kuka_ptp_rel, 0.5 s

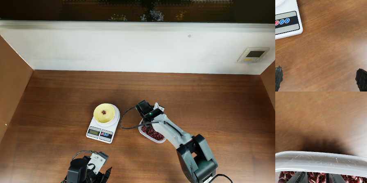R joints 34 119 83 -46 15 56, 376 -50 51, 27 -13 -95, -40 -92 1, 18. L joints -10 19 26 -59 12 15, 145 188 136, 56 -30 -77, -47 -88 1, 90. Camera 67 19 941, 50 2 -87, 4 -100 0

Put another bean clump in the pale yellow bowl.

R: PTP_REL {A1 0.20, A2 0.68, A3 -0.03, A4 0.20, A5 0.41, A6 0.55}
R: GRIP(24.5)
L: GRIP(90.4)
